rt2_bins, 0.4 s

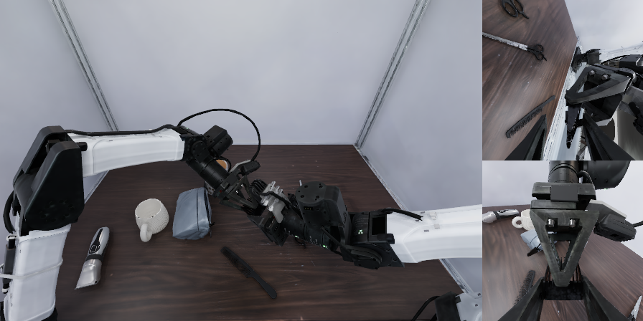R 234 -38 158, 61 67 -42, 79 -58 22, 48. L 250 -14 157, -44 -74 -51, -43 -32 84, 47. Camera -87 6 578, 78 0 -63, 0 -100 0

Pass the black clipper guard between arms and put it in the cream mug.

0 128 128 128 128 128 128 243 128 128 128 128 128 127 255
